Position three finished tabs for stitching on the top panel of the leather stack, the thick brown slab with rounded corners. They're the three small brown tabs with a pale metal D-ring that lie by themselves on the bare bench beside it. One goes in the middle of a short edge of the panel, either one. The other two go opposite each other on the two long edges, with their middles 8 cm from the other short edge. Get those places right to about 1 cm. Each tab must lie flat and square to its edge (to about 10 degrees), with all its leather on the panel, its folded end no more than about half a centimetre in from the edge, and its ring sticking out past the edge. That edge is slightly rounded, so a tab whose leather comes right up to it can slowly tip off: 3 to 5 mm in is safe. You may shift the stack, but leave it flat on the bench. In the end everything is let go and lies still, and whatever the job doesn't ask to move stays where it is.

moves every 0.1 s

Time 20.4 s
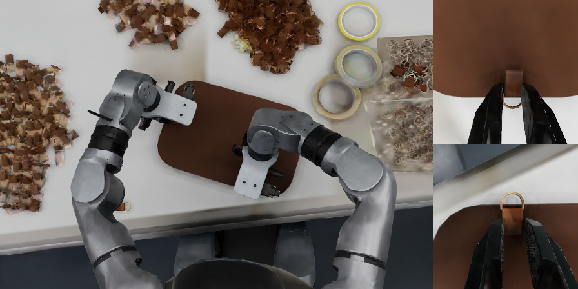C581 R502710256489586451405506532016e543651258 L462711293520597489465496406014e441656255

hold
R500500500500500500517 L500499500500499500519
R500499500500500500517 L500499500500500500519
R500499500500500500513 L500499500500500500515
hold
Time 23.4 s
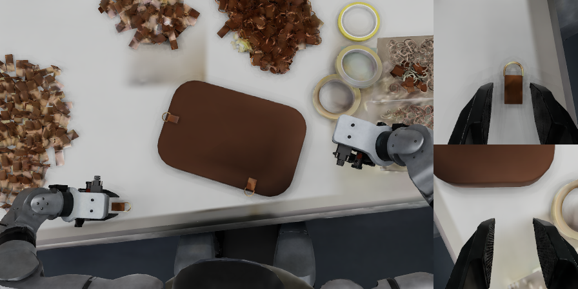C581 R540692276450586511531506595032e575633229 L432714247558581494493498400032e416648222

hold
hold
hold
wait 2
L500505499500499500500
L500509499500498500500
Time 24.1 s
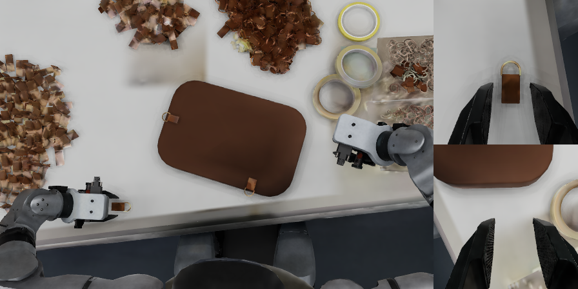C581 R541692277450586511532506594032e575633229 L432714246559581494493498400032e416648222

L499511499
L499510499
L499507498500500500495
L499505498500500500495
L499504498
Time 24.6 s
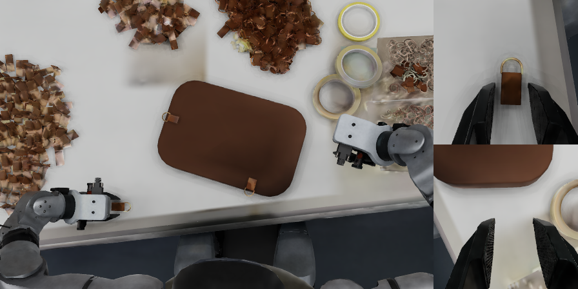C581 R541692277450586511532506594032e575633229 L432717246559581496495498400028e417651222

L500503500
L500503499499501501479
L500503499499501501479
L500503499499501501489
L501503499500501500491
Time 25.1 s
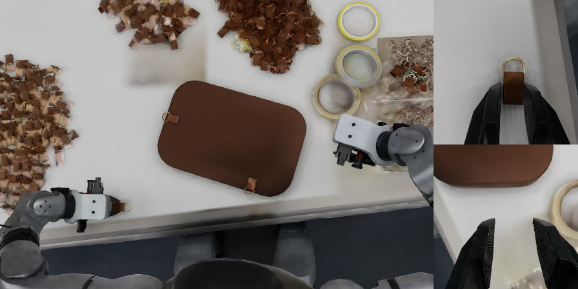C581 R541692277450586511532506594032e575633229 L432717246559581496495498400017e417651222

L501502499500500500491
L501502499499500500491
L501501499
L500500499
L500495499
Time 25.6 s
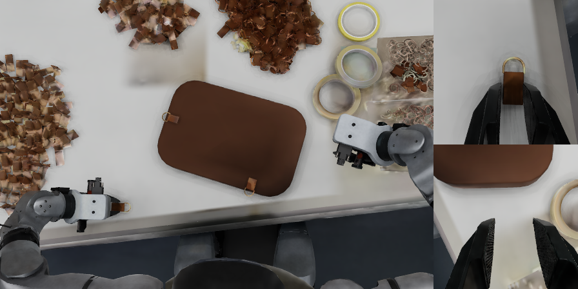C581 R541692277450586511532506594032e575633229 L432717246559581496495499400017e417651222

L500490499
L508484505500496500490
L516481510501491500490
L534481520500484499490
L548483527500479498490
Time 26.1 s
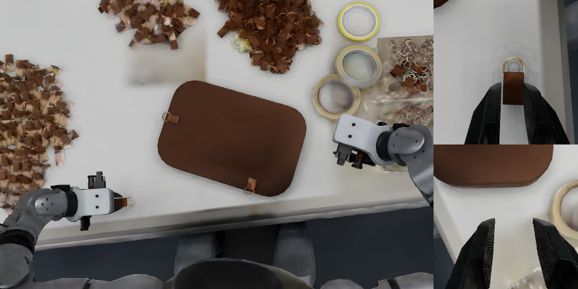C581 R541692277450586511532506594032e575633229 L437711250557582502507498400017e416642221

L560486534499475499490
L565488538500474499490
L567491538499473500490
L566492537498473500490
L565494535498473500490
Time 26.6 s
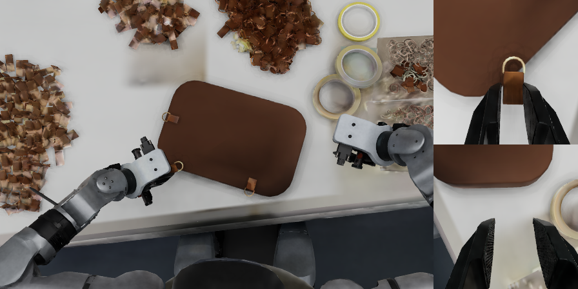C581 R541692277450586511532506594032e575633229 L463706267555580523541499409017e417642225

L562495534498473501490e522556544
L560497533497473502490e537559549
L558495536498473502490
L554495541500472504490
L556497539500472502490
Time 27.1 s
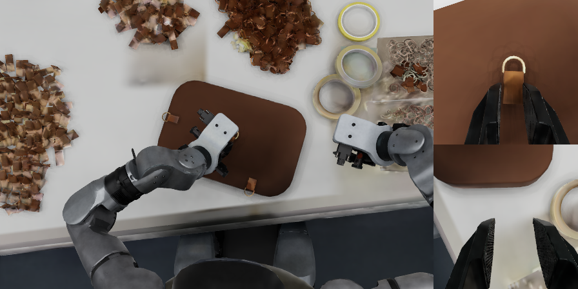C581 R541692277450586511532506594032e575633229 L496706284540582542575497434017e437665246

L551500537500473502490
L547502536500475502490e569511517
L538503532501479501490e559505509
L531501529502482501490
L516499525504487501490
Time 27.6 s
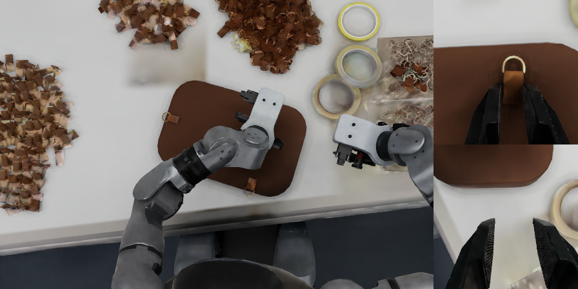C581 R541692277450586511532506594032e575633229 L513709295524584549591498459017e462670253

L514498516504492500490
L509496509504497499490
L509493505503500499490
L508492502503502498490
L507492503503502499490
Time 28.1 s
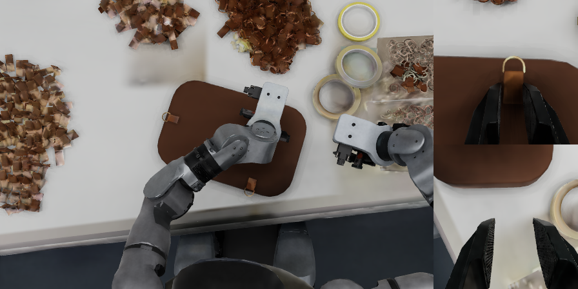C581 R541692277450586511532506594032e575633229 L515711299518584551594500467017e467669253

L508492502503502499490
L507492502503502499490
L507493501502501499490
L506494501
L503496502
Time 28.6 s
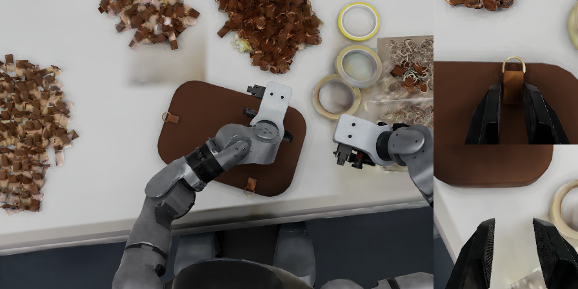C581 R541692277450586511532506594032e575633229 L517709299520583553594500465017e468669254

L500498501
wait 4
L501502501500499499490
L502503502500497499490
L502504503500496500490
L501504502
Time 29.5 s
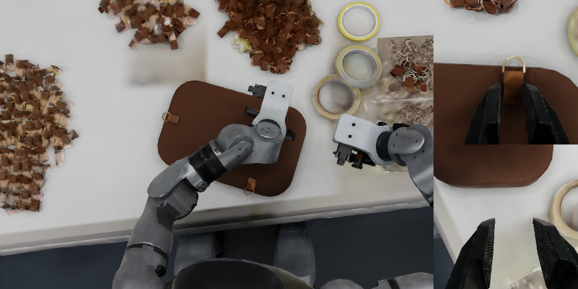C581 R541692277450586511532506594032e575633229 L517709300519582554595499468017e469669253

L499502502
hold
hold
hold
L500499500500500500517
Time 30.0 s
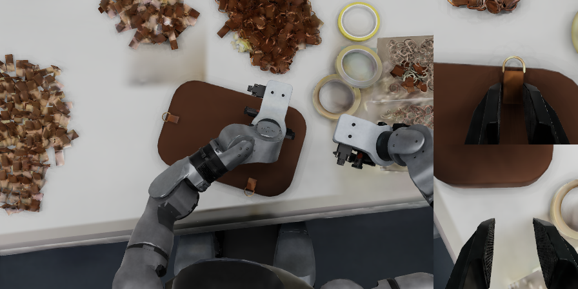C581 R541692277450586511532506594032e575633229 L517710300518583554595500469018e469669253

L500499500500500500517
L500499500500500500513
hold
L501495500
L501491500
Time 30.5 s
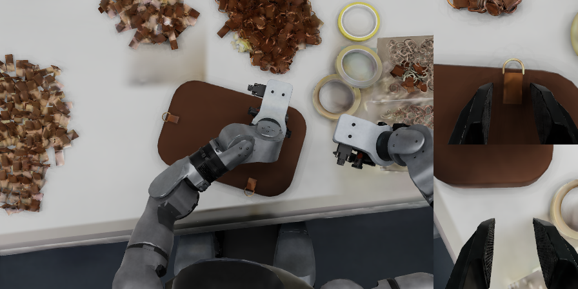C581 R541692277450586511532506594032e575633229 L517709301517582554595500469032e468668254

L494487497500503500500
L487486494499507499500
L475483491499512499500
L468482486498515499500
L465481483498517499500e461503494
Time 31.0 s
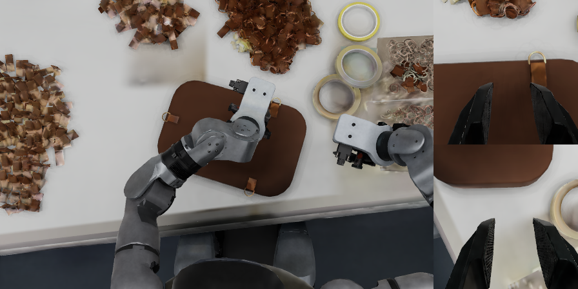C581 R541692277450586511532506594032e575633229 L507702299523582552591501458032e458667254

L466481482498518499500e465502492
L471484486499515499500
L474486490500512499500
L485492491499509498500
L489495493498506498500
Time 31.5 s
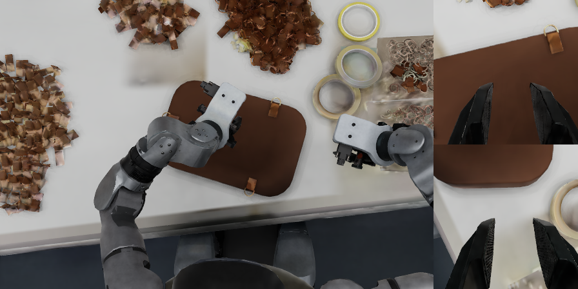C581 R541692277450586511532506594032e575633229 L495696295533582547581501442032e446667252

L495499494498503499500
L497501496
L499501497
L498502498
L498502498
L498502498
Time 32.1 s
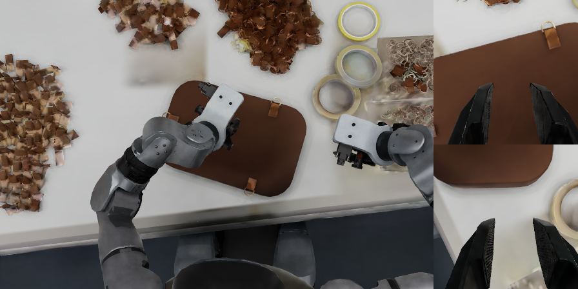C581 R541692277450586511532506594032e575633229 L495695294535582546580500440032e445666252

L499501498
hold
hold
hold
hold
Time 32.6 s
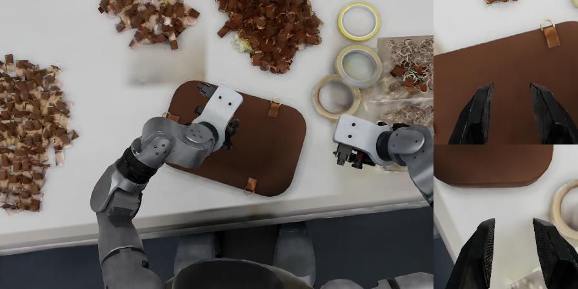C581 R541692277450586511532506594032e575633229 L495695293535582545580499440032e445666252

hold
hold
hold
hold
hold
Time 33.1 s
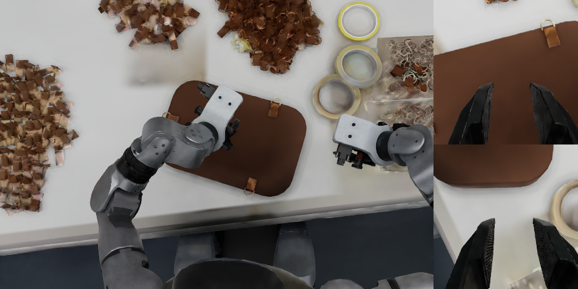C581 R541692277450586511532506594032e575633229 L495695293535582545580499440032e445666252

hold
hold
hold
hold
hold
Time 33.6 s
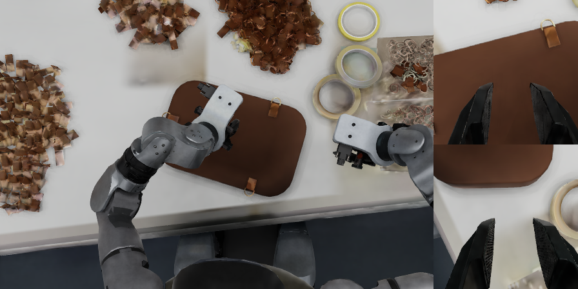C581 R541692277450586511532506594032e575633229 L495695293535582545580499440032e445666252

done
